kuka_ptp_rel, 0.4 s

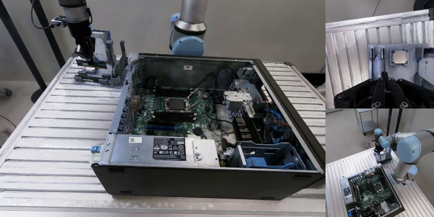R joints 1 -92 130 -127 -90 -171, 139 -389 83, 0 1 -100, -99 14 0, 3. Camera 767 -107 468, -69 3 -72, 0 100 4

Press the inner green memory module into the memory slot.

PTP_REL {A1 6.44, A2 -9.00, A3 -3.03, A4 11.99, A5 0.07, A6 5.05}
GRIP(0.0)
